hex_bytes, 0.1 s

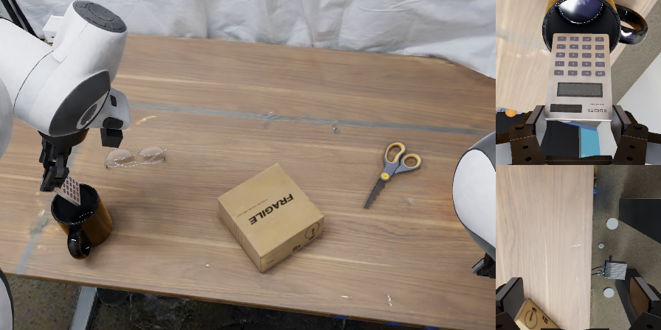R 312 575 274, -1 100 1, -12 1 -99, 83. L -343 655 440, -48 87 -13, 27 0 -96, 52. Camera 878, 0 82 57, 100 0 0

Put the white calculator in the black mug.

80D7018847E77D872B57584B802880800800800DDF
